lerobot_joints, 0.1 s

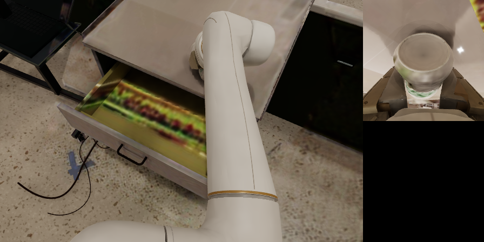R joints 5 34 22 53 1 59 -206, 763 -51 800, 45 36 -82, -71 70 -8, 57. Camera 279 -222 1330, 45 23 -86, 45 -89 0
{"j1.pos": 5.2, "j2.pos": 33.5, "j3.pos": 22.2, "j4.pos": 52.5, "j5.pos": 0.8, "j6.pos": 58.6, "j7.pos": -206.4, "grip.pos": 35}

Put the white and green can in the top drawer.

{"j1.pos": 5.3, "j2.pos": 32.4, "j3.pos": 22.2, "j4.pos": 52.2, "j5.pos": 0.8, "j6.pos": 59.9, "j7.pos": -205.9, "grip.pos": 10}
